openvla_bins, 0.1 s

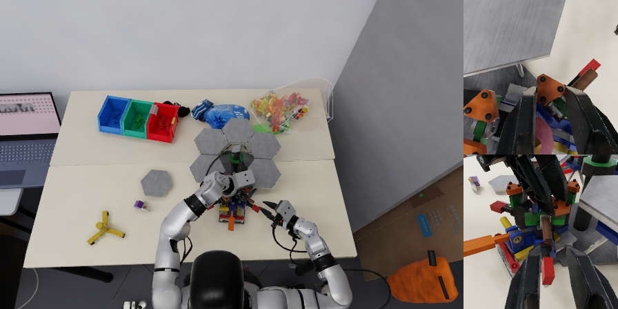R 108 173 989, -77 -39 51, 61 -70 37, 19. L 46 126 1020, 58 25 78, 22 87 -44, 22. Camera 1102, 1 -47 -88

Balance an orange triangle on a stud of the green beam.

128 128 128 128 128 128 59 128 128 128 128 128 128 107
